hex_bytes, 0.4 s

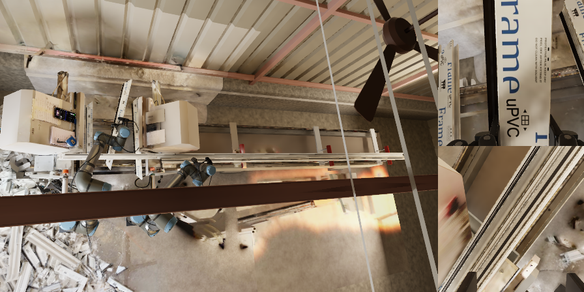R 660 2196 448, -15 94 31, 61 34 -72, 87. L 26 2337 766, -16 87 47, 98 20 -3, 46. Camera 2652, 36 90 26, 93 -38 0

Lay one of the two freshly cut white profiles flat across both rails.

8008008008008008000187578A08C37B071F7CAF20
